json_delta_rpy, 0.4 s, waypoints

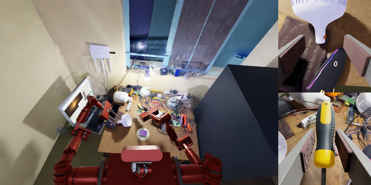R 548 -45 136, 71 42 -57, 51 -86 0, 29. L 473 215 126, -8 -52 -85, -100 3 8, 55. Camera -69 28 1128, 65 -4 -76, -2 -100 3

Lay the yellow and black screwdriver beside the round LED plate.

{"right": {"position": {"x": -24.5, "y": -7.1, "z": 15.7}, "rotation": {"roll": 0.1, "pitch": 0.0, "yaw": 3.1}, "grip": 0.00}, "left": {"position": {"x": 0.1, "y": -0.3, "z": 0.0}}}
